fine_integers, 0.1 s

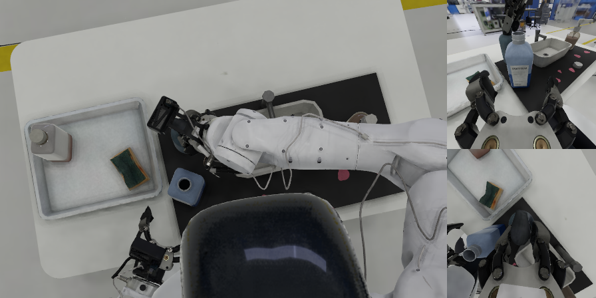R 392 64 163, 32 45 -84, 81 -59 0, 38. L 213 121 114, 85 -51 -8, -52 -86 0, 105. Camera 160 20 1348, 15 -2 -99, -16 -99 0
39195,6352,16322,-24772,-12631,-7364,3793,21299,12148,11366,19951,-5595,18513,10459

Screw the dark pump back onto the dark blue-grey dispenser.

39078,6366,15507,-24757,-12668,-7319,0,21317,12092,11267,19975,-5531,18544,10599
